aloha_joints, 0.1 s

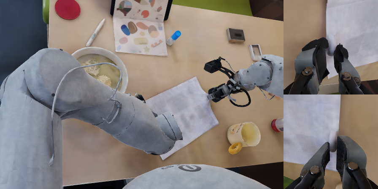R joints -154 41 107 -79 28 -20 40, 362 -401 36, -9 20 -97, 39 -89 -22, 8. L joints 4 -94 31 -96 -115 27 40, 242 -126 40, 14 -31 -94, 38 -86 34, 7. Camera 158 205 836, 24 -35 -90, -9 -94 34
[0.065, -1.634, 0.536, -1.684, -2.005, 0.467, 0.693, 0.06, -2.683, 0.722, 1.869, -1.376, 0.490, -0.350, 0.697, 0.07]

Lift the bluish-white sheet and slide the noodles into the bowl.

[0.071, -1.635, 0.541, -1.680, -2.002, 0.463, 0.691, 0.00, -2.688, 0.724, 1.870, -1.374, 0.491, -0.350, 0.693, 0.00]
